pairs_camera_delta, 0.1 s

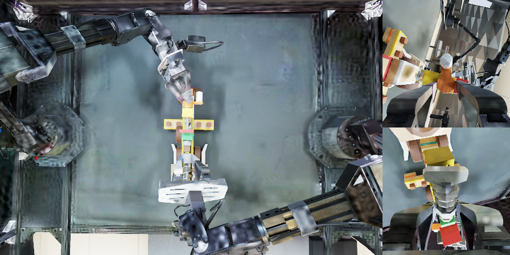R -10 86 522, -18 -57 80, -97 -4 -24, 25. L -13 -71 540, 47 88 10, 24 -2 -97, 25. Camera 700, -2 -4 -100

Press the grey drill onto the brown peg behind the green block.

R: position x=+2 y=-6 z=+4 rotation rx=+0.2 ry=+0.4 rz=+0.3 grip=-25 | L: position x=+0 y=+0 z=+0 rotation rx=-0.1 ry=+0.0 rz=+0.0 grip=-25
